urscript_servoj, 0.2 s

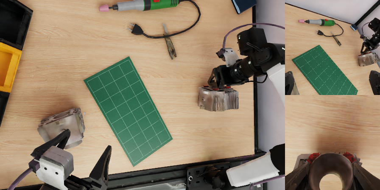R joints 1 122 98 -79 2 -5, 353 -306 76, -21 -4 -98, 10 -99 1, 55. L joints -23 30 37 -29 12 -31, 212 171 267, 75 -55 -37, -32 -78 54, 93. Camera 306 207 714, 0 -33 -94, -2 -94 33
servoj([0.0127, 2.1254, 1.7049, -1.3740, 0.0329, -0.0868]) # right
rq_move(105) # right
servoj([-0.4058, 0.5242, 0.6531, -0.5106, 0.2098, -0.5469]) # left
rq_move(0) # left

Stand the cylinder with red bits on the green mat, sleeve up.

servoj([-0.0004, 1.8748, 1.6178, -1.3241, 0.0023, -0.1205]) # right
rq_move(135) # right
